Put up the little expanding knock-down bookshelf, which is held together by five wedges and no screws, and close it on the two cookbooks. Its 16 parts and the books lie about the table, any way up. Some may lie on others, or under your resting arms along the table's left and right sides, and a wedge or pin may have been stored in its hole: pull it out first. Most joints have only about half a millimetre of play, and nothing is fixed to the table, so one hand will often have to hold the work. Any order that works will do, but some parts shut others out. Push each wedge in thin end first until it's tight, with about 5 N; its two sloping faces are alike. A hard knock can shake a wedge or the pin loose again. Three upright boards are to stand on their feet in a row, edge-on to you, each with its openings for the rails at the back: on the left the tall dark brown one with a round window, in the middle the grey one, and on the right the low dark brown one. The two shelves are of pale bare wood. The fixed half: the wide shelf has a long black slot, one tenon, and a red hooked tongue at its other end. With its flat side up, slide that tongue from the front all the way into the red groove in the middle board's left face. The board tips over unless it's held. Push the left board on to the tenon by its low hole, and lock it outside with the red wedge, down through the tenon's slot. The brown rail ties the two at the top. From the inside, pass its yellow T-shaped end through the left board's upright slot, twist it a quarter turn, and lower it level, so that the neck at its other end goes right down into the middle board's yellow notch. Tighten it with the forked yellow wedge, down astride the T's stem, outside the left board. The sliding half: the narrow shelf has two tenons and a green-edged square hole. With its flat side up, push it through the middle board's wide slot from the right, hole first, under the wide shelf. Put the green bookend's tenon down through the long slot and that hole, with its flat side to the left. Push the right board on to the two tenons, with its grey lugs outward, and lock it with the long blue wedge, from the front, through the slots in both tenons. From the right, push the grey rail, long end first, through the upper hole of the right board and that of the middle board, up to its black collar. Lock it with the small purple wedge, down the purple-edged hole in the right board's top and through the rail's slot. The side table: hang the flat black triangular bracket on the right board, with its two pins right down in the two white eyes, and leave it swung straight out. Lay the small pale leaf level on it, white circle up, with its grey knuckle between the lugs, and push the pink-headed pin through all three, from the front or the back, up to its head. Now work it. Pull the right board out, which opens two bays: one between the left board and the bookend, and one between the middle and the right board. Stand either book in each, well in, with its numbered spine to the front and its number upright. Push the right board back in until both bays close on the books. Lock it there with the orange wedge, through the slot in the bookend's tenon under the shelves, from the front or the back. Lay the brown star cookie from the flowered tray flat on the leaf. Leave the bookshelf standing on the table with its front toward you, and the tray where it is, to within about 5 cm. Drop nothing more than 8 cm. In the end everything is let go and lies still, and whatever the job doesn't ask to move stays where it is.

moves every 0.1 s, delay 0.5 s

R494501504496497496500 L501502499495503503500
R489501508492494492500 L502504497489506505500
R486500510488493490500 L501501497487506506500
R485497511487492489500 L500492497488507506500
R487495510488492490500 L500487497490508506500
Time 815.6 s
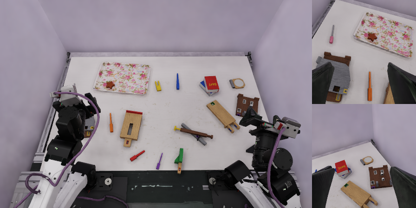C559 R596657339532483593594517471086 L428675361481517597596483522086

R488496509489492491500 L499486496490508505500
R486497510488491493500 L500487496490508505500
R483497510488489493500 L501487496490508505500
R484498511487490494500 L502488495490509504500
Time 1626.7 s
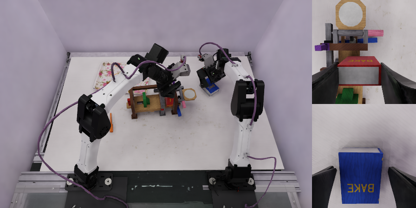C559 R572733427472587541582499557080 L521691384570570510516498401062

R499507499 L505519510
R499505498 L504519508
R499504498 L504519507500502500490
R499504498 L504519507
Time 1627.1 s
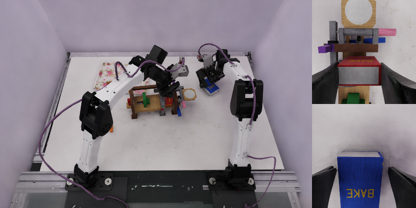C559 R572734428472586542582499557080 L520697388570571510516498401062

R499504497 L503520507
R499504497 L503521505
R499503497 L504519504
L504515504
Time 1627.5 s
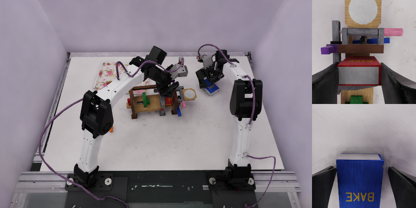C559 R572735429472586542582499557080 L520700390570570510516499401062

L505510505
L505509505
L504510504
L504510504
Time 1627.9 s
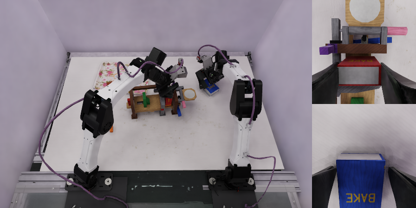C559 R572736428472587541582499557080 L520702391570571510516498401062

L504509504
L502507502
L501503501
hold
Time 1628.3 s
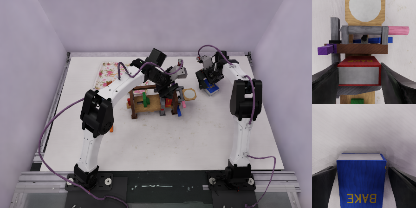C559 R571736428472587541583500556080 L520703391570571510516498401062

hold
hold
R500499500500500500460 L500500499499500501515
R500499500500500500460 L499501499499500501515
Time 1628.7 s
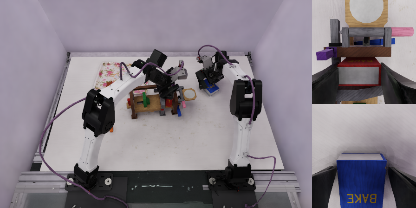C559 R571737428472587541583500556080 L521705392570570509515499401062

R500499500500500500460 L499501499499500501515
R500499500500500500460
R500499500500500500460 L496496498
R500499501500500500460 L493492497498500502500
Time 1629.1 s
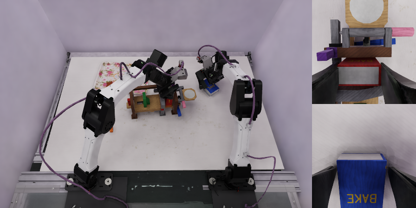C559 R571737428472587541583500556074 L521706392570570509514499401062

L490487496
L487483497
L489487497
L490486497500500500500
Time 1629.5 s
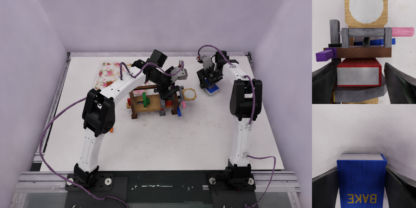C559 R571737428472587541583500556062 L521706392570570509514499401076

L492484496
L491482497
L490479497
L489477497
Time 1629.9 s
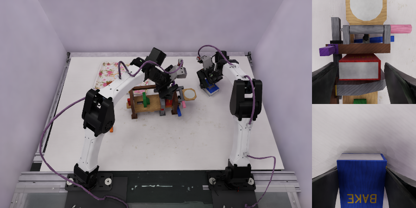C559 R571737428472587541583500556062 L519704392570571508514498401076

L489476497
L490476497
L492478496
L493480496
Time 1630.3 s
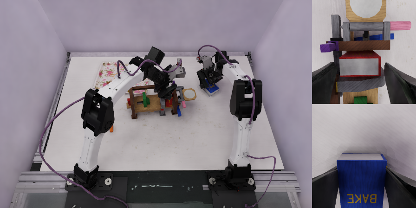C559 R571737428472587541583500556062 L518703392570571507513497401076

L495482496
L495482496
L495482496
L495482496
